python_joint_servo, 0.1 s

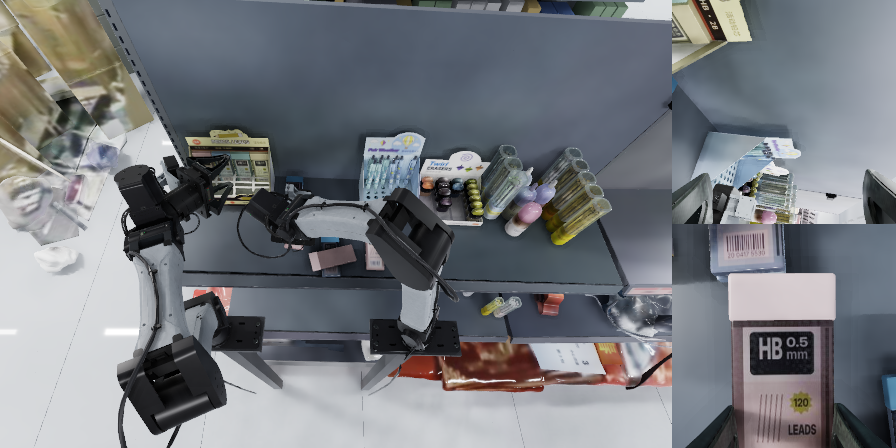R joints 59 103 66 -35 22 59, 248 63 56, 46 5 -89, -4 -100 -8, 47. L joints 24 45 32 -9 55 -72, 280 203 246, 81 -54 -22, 18 -12 98, 75. Camera -181 -26 844, 50 -1 -87, 2 -100 3
right.servo_j([1.034, 1.795, 1.145, -0.613, 0.381, 1.031])
right.gripper.move(0.047)
left.servo_j([0.412, 0.793, 0.564, -0.155, 0.962, -1.252])
left.gripper.move(0.075)

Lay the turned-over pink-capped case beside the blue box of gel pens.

right.servo_j([0.807, 1.727, 1.069, -0.491, 0.297, 0.750])
right.gripper.move(0.040)
